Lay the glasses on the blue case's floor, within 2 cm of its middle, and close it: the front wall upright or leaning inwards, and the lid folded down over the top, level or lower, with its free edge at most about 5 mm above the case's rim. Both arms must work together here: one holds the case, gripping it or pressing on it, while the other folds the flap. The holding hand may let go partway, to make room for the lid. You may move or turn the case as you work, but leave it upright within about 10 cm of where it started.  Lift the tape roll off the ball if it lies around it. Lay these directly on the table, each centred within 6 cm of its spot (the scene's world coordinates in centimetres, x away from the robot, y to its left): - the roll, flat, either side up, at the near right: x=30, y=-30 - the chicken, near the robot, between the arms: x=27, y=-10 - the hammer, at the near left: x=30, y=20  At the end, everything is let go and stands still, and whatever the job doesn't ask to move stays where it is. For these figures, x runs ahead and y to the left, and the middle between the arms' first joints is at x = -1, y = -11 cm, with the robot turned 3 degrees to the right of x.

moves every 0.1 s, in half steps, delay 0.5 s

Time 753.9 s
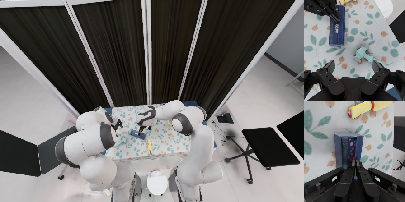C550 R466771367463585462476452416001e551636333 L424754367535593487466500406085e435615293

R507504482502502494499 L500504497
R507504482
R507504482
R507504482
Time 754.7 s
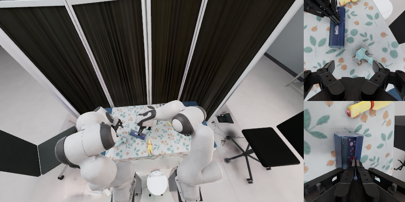C550 R466771367463585463475453415001e551636332 L425754366536592487466500406085e436615293

R566414535510502488540
R593424544511502486540
R610442545514500483533
R618464538512498482521
R619484534513496480508
R617494533512494482500
R615496533512494482500
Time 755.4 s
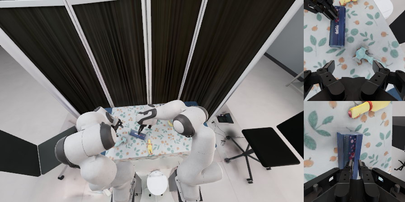C550 R468765370464586465475455414019e552633329 L425754366535593487466500406085e436615293

R613494535512494482500
R612492536512494482500
R610490535514494483500
R610488535514494483500
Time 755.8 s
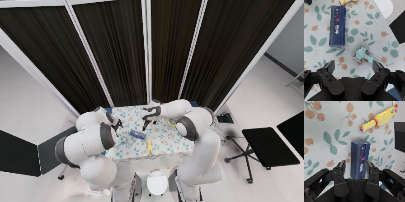C550 R481759378467590470472461412046e555628324 L424754366535593487466500406085e436615293

R613488535513494480500
R612488536513494480500
R610488535515494481500
R609488536514494483500
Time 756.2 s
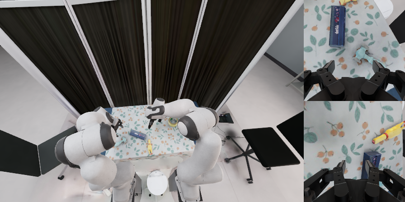C550 R495760385472593474471466410046e558627323 L424754366535593487466500406085e436615293

R609488536514494483500
R608488538514494483500
R607488542515496484500
R604488543515496484500
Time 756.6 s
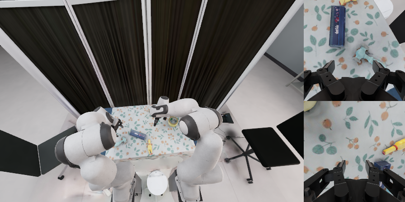C550 R508760392478595479471473408046e560626322 L424754366535593487466500406085e436615293

R603486544517496483500
R605486546517494483500
R600486547515494484500
R600488547515494484500
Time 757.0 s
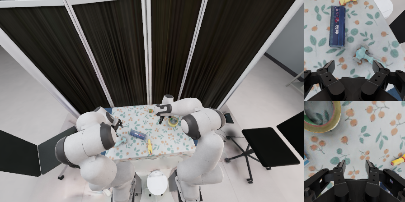C550 R522761398483597483471478407046e563625322 L425754366535593487465500406085e436615293

R593492547513496484500
R584496542513496484500
R571500539510496488500
R549500529508496491500
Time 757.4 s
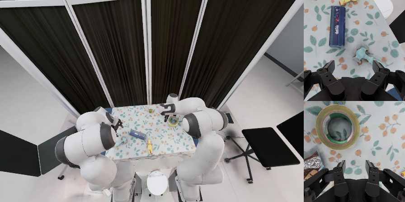C550 R536761404489599489471486405046e565625322 L425754366535593487465500406085e436615293

R540506527508496491500
R537510527508496491500
R536512526508496491500
R536512526506496492500
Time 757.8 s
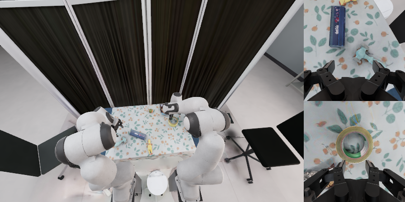C550 R548760410494600494471492405046e567626322 L425754366535593487465500406085e436615293

R534512525505498491500
R532510524503498493500
R532508524505498494500
R531508525506496492500
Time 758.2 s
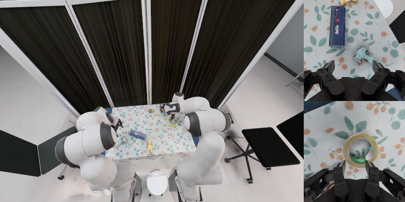C550 R553761412496600496472495404046e568626322 L425754366535593487465500406085e436615293

R528506523505496494500
R522506518503496493500
R517504517503498493500
R516504515502498494500
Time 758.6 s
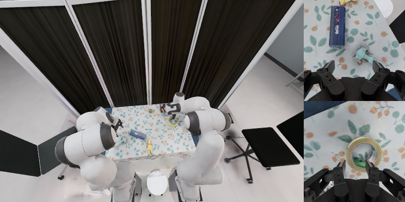C550 R556762413497600497472496404046e568626324 L425754366535593487465500406085e436615293

R514502514502498494500
R514502514502498494500
R513502513
R508502509
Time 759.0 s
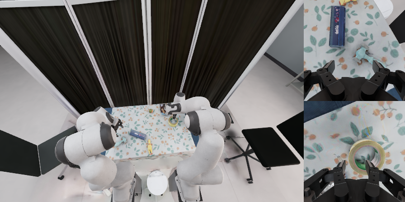C550 R558762414497600498472497404046e569627324 L425754366535593487465500406085e436615293

R503502505
hold
hold
hold
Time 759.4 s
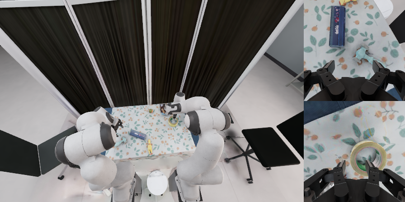C550 R559763415499600498474498404046e569627325 L425754366535593487465500406085e436615293

R497498497
R497498497
R497498497
R497498497
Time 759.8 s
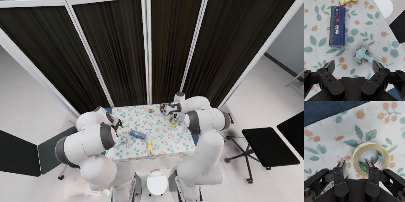C550 R560763417500600499474499404046e569628326 L425754366535593487465500406085e436615293

R497498497
R497498497
R497498497
hold
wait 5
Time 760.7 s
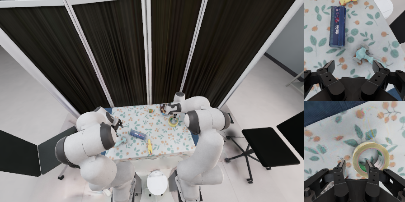C550 R559763417500600499473499404046e569628326 L425754366535593487465500406085e436615293

hold
R498516499
R496532502
R493544502
R495544503
R495546503
R499540504
R501536506
R502526507
R503524505
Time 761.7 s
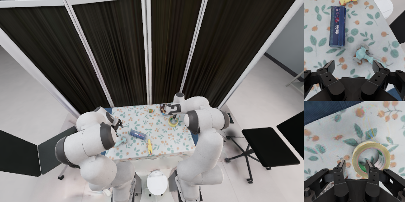C550 R559765416500600499473499404046e569629326 L425754366535593487466500406085e436615293

R503526505
R503528505
R505530504
R506526505
